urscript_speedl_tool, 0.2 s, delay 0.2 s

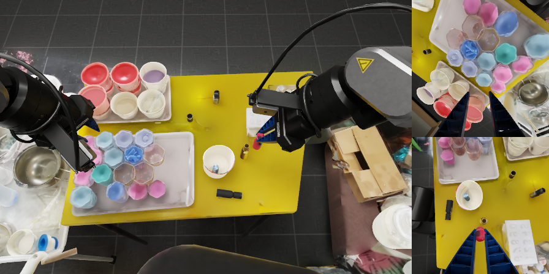R 126 570 267, -49 87 2, 5 0 100, 12. L -255 552 267, 20 97 16, -75 26 -61, 31. Camera 716, 0 91 42, 100 0 0

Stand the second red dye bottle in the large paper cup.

speedl(in_tool([0.054, -0.016, 0.078, 0.06, -0.01, -0.10]), a=5) # right
rq_move(242) # right
speedl(in_tool([0.000, 0.000, 0.000, 0.00, 0.00, 0.00]), a=5) # left
rq_move(176) # left
